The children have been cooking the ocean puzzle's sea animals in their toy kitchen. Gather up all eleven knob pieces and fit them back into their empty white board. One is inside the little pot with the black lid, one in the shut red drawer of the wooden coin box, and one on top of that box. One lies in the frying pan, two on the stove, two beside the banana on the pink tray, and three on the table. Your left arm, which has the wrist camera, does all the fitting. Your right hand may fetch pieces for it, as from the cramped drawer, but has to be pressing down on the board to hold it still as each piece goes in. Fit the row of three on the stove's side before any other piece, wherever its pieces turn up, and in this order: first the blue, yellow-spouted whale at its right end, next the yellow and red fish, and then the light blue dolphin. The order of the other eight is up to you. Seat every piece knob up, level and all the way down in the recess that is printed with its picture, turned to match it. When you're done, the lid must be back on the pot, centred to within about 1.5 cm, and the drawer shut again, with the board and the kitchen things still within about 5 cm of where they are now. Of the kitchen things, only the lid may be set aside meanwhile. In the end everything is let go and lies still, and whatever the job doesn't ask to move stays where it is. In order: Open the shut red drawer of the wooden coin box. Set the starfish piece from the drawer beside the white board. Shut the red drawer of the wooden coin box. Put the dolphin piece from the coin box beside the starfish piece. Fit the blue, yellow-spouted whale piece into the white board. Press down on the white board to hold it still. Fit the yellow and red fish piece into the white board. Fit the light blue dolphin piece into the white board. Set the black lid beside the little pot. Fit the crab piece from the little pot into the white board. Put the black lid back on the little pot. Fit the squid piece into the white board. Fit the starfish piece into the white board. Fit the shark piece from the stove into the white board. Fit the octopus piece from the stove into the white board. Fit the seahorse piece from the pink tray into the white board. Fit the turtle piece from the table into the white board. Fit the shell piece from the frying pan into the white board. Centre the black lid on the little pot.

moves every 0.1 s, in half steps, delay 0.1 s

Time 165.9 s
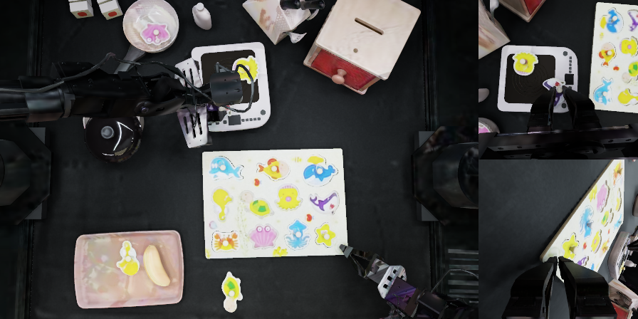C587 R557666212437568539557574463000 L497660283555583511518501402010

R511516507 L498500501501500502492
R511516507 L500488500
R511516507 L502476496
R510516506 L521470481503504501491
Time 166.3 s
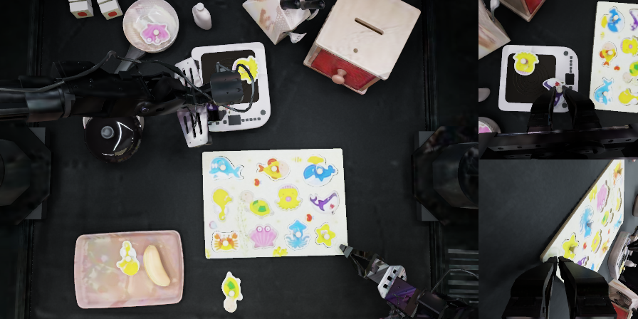C587 R557666212437568539557574463000 L496660283554584511518501402010

R511516507 L539468468503506501491
R510516506 L574472436508514502491
R511516507 L594484415508516507491
R511516507 L610494399510522510492
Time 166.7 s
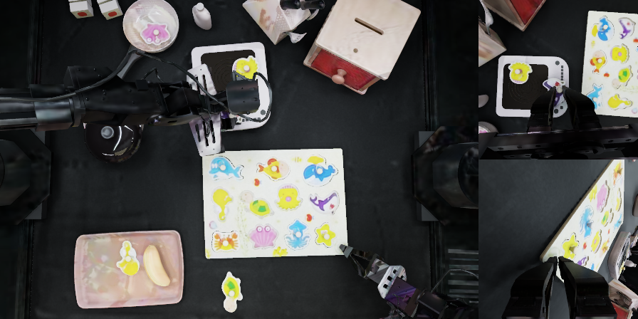C587 R557666212437568539557574463000 L506656274552585510514503401010

R510516506 L616494396513522511491
R511516507 L618494397511522512491
R511516507 L618494397511522512491
R511516507 L617494398510520510491
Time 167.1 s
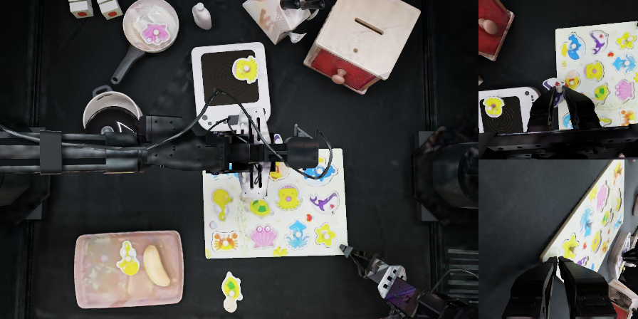C587 R557666212437568539557574463000 L526657256546588509500510401010

R511516507 L615494399509518508491
R511516507 L602494409507516508491
R510516506 L590492420506514506491
R511518507 L568500442504510502492
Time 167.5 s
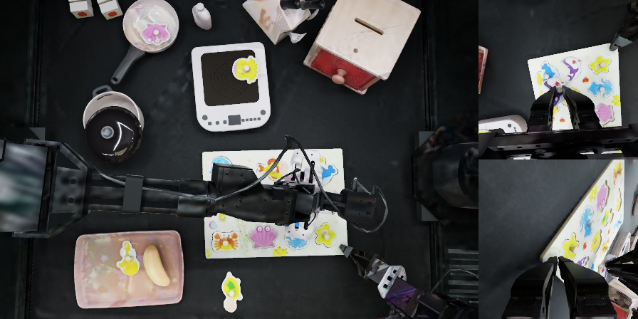C587 R557666212437568539557574463000 L546660239541591508488514402010

R511516507 L549506458503506501491
R511516507 L529506474
R511516507 L517502486
R510516506 L510490494
